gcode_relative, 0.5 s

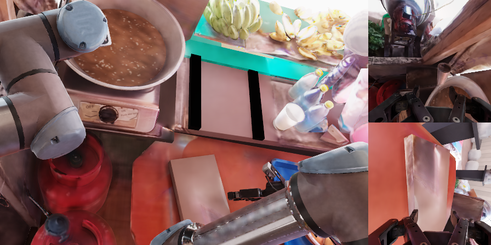R 358 -407 87, -13 77 -63, -28 58 76, 70. L 469 208 385, 40 34 -85, 90 3 43, 66. Camera -3 -1 1065, 49 -17 -85, 19 -93 30

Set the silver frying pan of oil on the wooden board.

T1 G91 G1 X-1.8 Y3.3 Z13.7 A0.1 B0.2 C0.0 S43.8
T2 G91 G1 X9.1 Y6.4 Z0.0 A-0.2 B1.0 C0.5 S66.0
